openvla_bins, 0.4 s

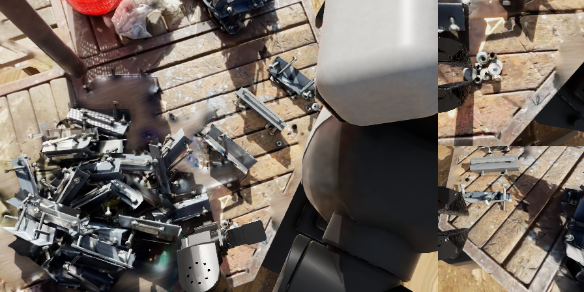R 267 -324 1116, -26 57 78, 54 -59 60, 18. L 0 239 1122, 13 13 98, 25 96 -16, 20. Camera 1165, 0 -17 -99

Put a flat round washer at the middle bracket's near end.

128 128 128 128 128 128 49 134 115 110 128 128 134 0
